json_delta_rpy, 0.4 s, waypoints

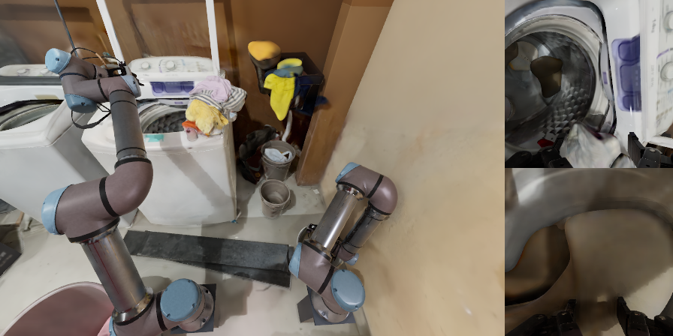R 353 -406 151, 0 0 -100, -32 95 0, 49. L 768 536 999, 65 -37 -66, 65 -18 74, 73. Camera -122 58 1420, 68 -4 -73, -5 -100 1

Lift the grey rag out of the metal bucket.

{"right": {"position": {"x": -1.0, "y": 2.0, "z": -7.7}, "rotation": {"roll": 0.0, "pitch": -0.1, "yaw": 0.0}, "grip": 0.57}, "left": {"position": {"x": -0.2, "y": -0.1, "z": 0.4}, "grip": 0.84}}
